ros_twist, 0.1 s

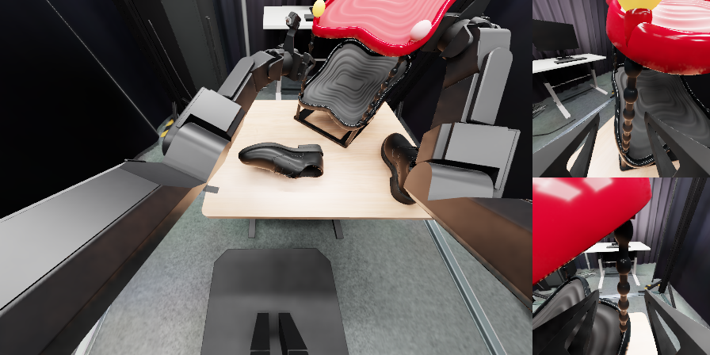R 792 -448 306, 99 -11 -5, -11 -99 -2, 64. L 806 -106 223, 61 -78 -15, -78 -62 1, 64. Base. Camera 218 27 449, 51 0 -86, -1 -100 0

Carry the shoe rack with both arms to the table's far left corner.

right_twist: {linear: {x: 0.003, y: 0.003, z: 0.010}, angular: {x: 0.00, y: 0.00, z: 0.00}}
right_gripper: {position: 0.065}
left_twist: {linear: {x: -0.010, y: -0.025, z: 0.004}, angular: {x: 0.00, y: 0.00, z: -0.03}}
left_gripper: {position: 0.065}
cmd_vel: {linear: {x: 0.000, y: 0.000}, angular: {z: 0.00}}
